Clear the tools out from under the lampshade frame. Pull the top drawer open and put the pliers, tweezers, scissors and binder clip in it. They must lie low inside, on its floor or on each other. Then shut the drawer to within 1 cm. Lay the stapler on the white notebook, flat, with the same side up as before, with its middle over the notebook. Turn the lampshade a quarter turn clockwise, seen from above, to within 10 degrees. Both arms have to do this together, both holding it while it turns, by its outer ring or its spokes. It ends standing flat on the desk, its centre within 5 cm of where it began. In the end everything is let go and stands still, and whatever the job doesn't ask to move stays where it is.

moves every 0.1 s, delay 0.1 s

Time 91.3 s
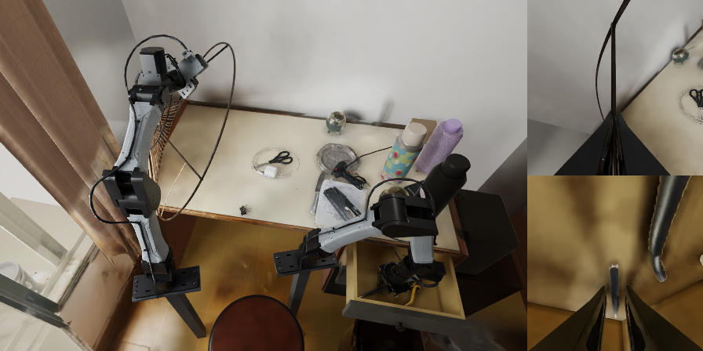C551 R605769341486599498534503406027 L450631465543522588563563454006

R508431506501500492500
R507425512502501489500
R501427519503501489500
R495432527505501490500
R490435532506502490500
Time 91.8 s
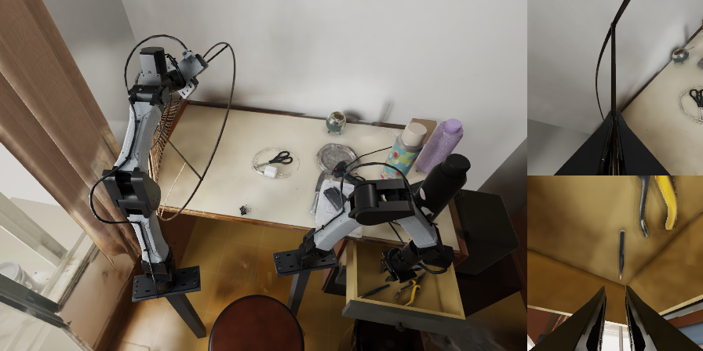C551 R601743344489599500534504406027 L450631465543522588563563454006

R487437535507503489500
R486438538507503489500
R483441542508503489500
R482443544508504490500
R478448548508504491500
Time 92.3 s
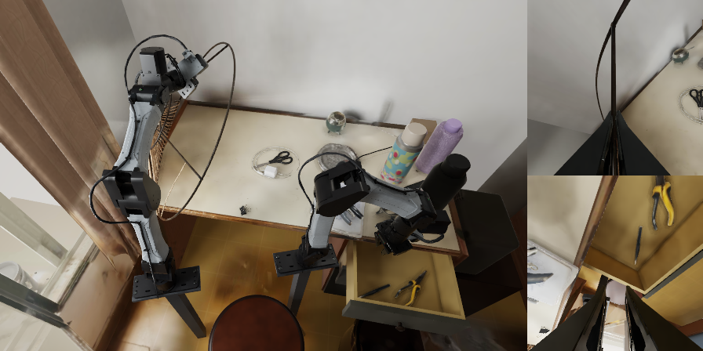C551 R593719357498600506535507407027 L450631465543522588563563454006

R476452551507505491500
R476463547507505493500
R478471542506506495500
R478476538505506497500
R484482527504506498500
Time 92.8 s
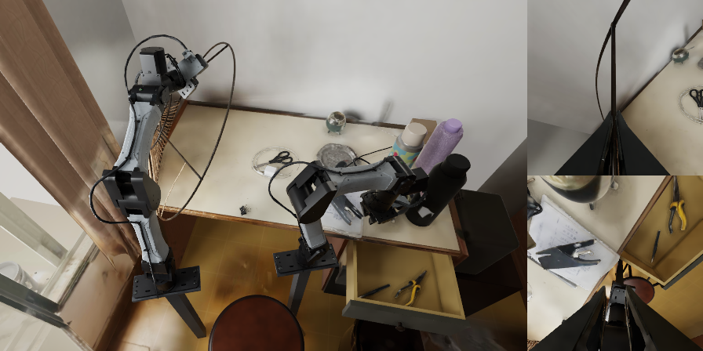C551 R583704375506599512538509408027 L450631465543522588563563454006

R483484527504506498500
R480486531503505498500
R475485536503504498500
R482486526503506498500
R482488525502507499500
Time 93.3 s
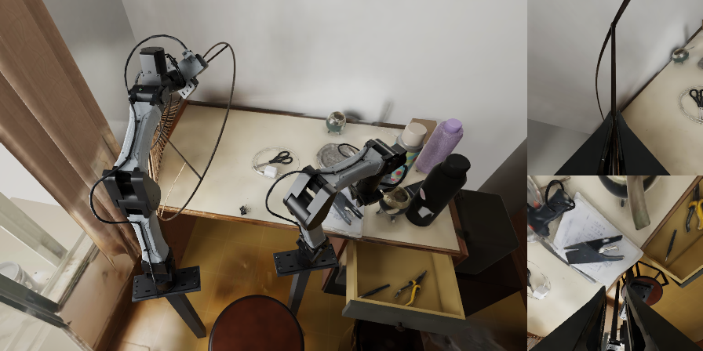C551 R575700388506599515538511408027 L450631465543522588563563454006

R480490528502506499500
R476492534502504500500
R482494524501505500500
R483497525500506501500
R481497529500505500500
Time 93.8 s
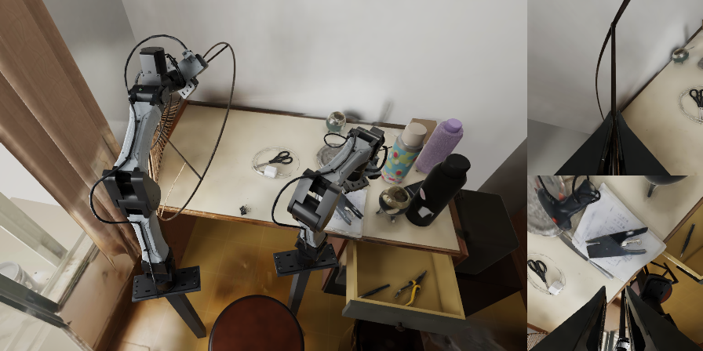C551 R566698399505599516537513408027 L450631465543522588563563454006

R478497535500504500500
R486497527501505499500
R486498527501505499500
R483499530501504499500
R478500536501503500500
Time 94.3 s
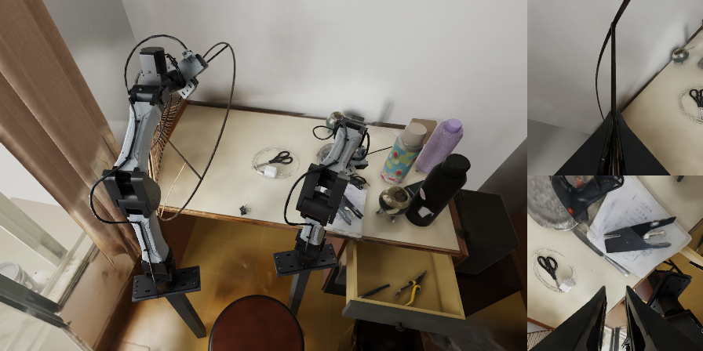C551 R557699411502599515537513408027 L450631465543522588563563454006

R485499526500504499500
R484499526500504500500
R482500530501503500500
R477502535
R482501526
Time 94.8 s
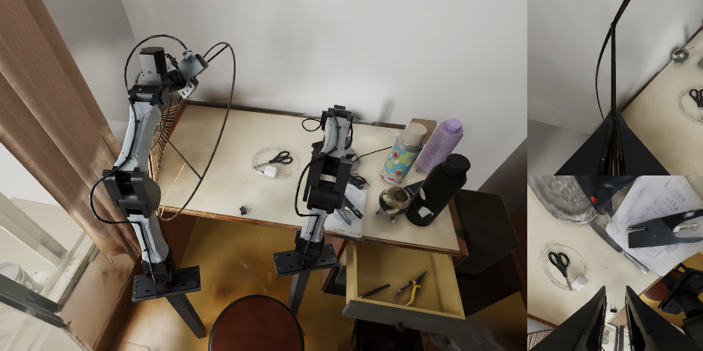C551 R549700423500599514537513408027 L450631465543522588563563454006

R482501526501503500500
R480502530501503501500
R475505536500502502500
R480504526
R478504526
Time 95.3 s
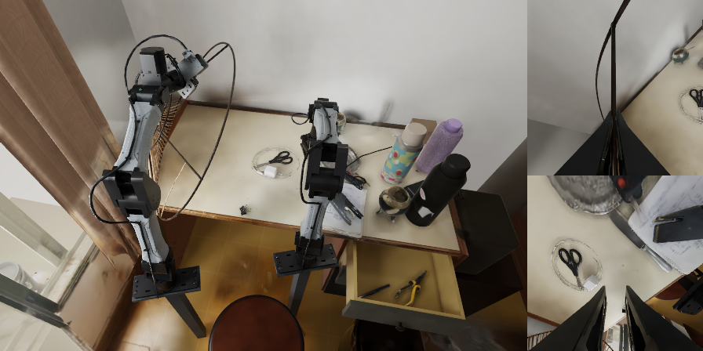C551 R541703434499599512537512408027 L450631465543522588563563454006

R475503529501502502500
R470506535501501503500
R477505526500501503500
R477506525500501503500
R475506528500501503500
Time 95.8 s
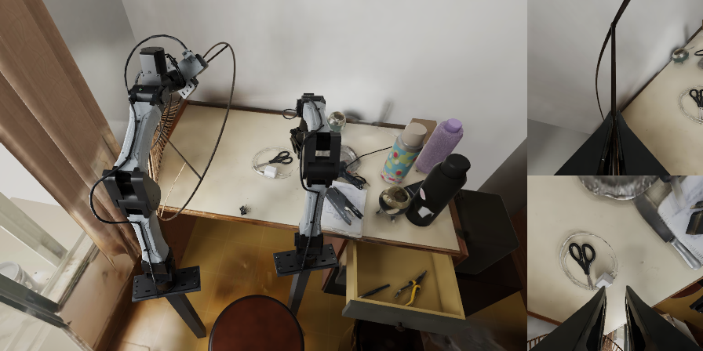C551 R532706445496599511537512408027 L450631465543522588563563454006

R469510532499500504500
R475509522498500503500
R476512520497501503500
R475513523497501503500
R472516525496500503500
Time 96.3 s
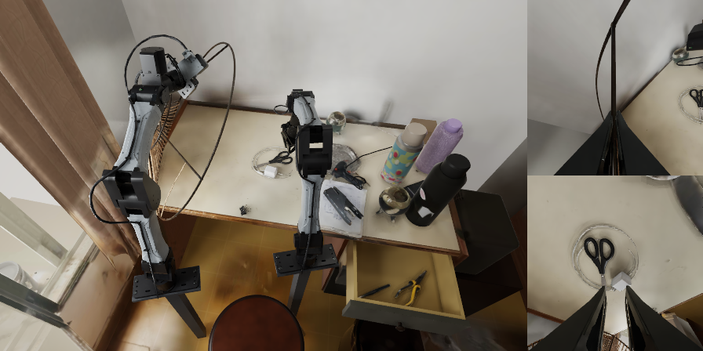C551 R524711457493599510537512408027 L450631465543522588563563454006

R476516517496500503500
R480516510495500502500
R485514506495501501500
R486515506495500501500
R488516503495500500500
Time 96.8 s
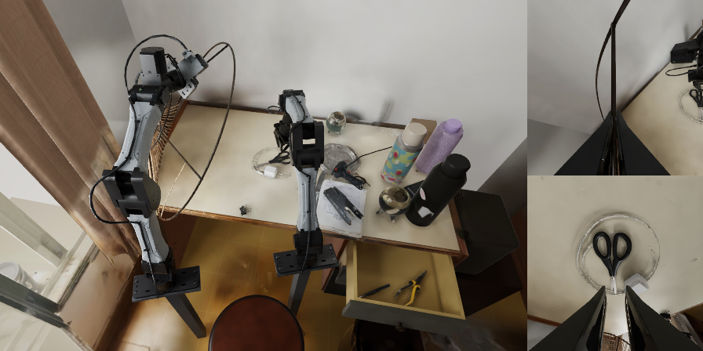C551 R518718464491600504538507408027 L450631465543522588563563454006

R489513502495500500500
R490509502496500500500
R490508502
R491508501497500500500
R491508501497500500500
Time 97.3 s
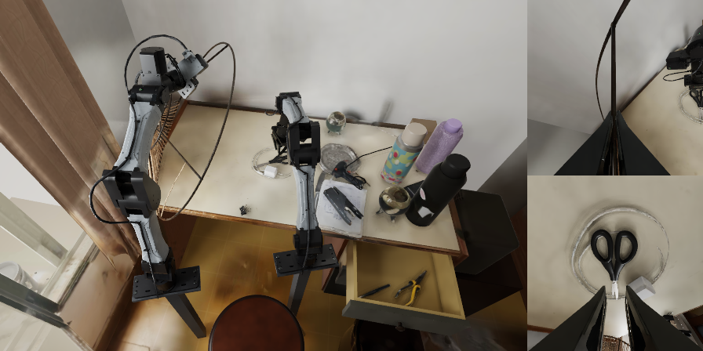C551 R516723466492600499538503408027 L450631465543522588563563454006

R491509502497500500500
R491507500
R492504499
R493501499
R494501499
